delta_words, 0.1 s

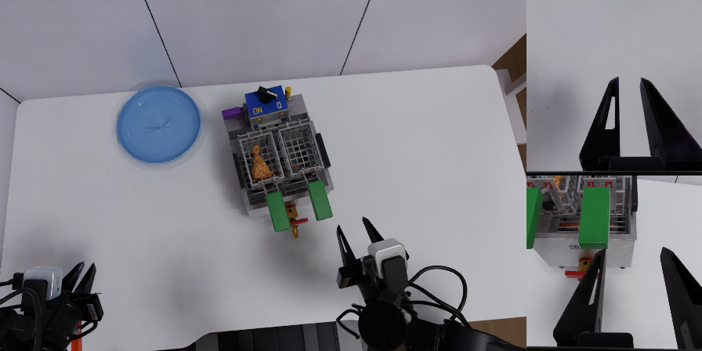R 147 610 82, -26 37 89, 96 2 27, 41. L -303 658 17, 4 64 77, 100 0 -6, 17. Camera 837, 0 96 27, 100 0 0

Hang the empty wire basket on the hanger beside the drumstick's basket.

done
